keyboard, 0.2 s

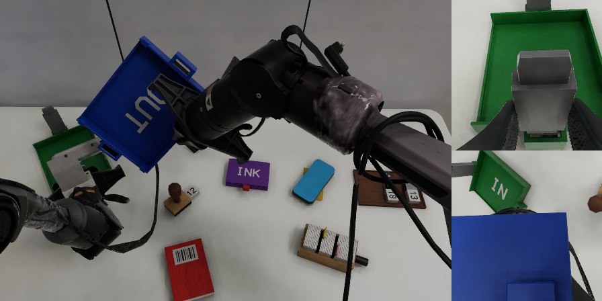R -65 425 344, -50 81 32, 74 59 -34, 3. L -299 616 391, -46 49 74, 85 0 53, 31. Camera 688, 0 80 59, 100 0 0

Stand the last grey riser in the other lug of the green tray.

R> x3 L> f3 x31
